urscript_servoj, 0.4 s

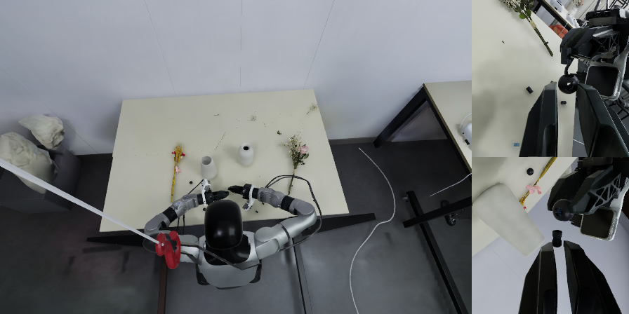R joints -67 -77 81 -20 -67 0 -24, 271 -28 128, 34 90 -26, -61 42 67, 6. L joints -48 61 -60 -7 -91 7 -35, 254 -2 108, 18 -98 -9, -75 -20 63, 14. Camera -106 -25 1160, 46 -3 -89, -7 -100 0
servoj([-1.1626, -1.3421, 1.4221, -0.3408, -1.1758, -0.0073, -0.4165]) # right
rq_move(237) # right
servoj([-0.8403, 1.0724, -1.0507, -0.1214, -1.5964, 0.1158, -0.6092]) # left
rq_move(210) # left

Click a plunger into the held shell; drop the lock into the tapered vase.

servoj([-1.1496, -1.3361, 1.4267, -0.3533, -1.1868, 0.0094, -0.4124]) # right
rq_move(255) # right
rq_move(255) # left
